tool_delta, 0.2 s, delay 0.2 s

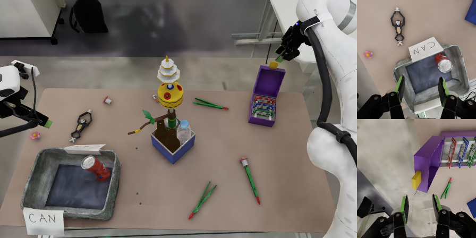R 394 730 727, -30 95 6, -16 1 -99, 46. L -403 650 381, 23 96 15, 90 -15 -42, 61. Camera 952, 0 86 51, 100 0 0

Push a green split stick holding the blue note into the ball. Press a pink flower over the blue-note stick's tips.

R487505491500501482499 L495458531504495493499
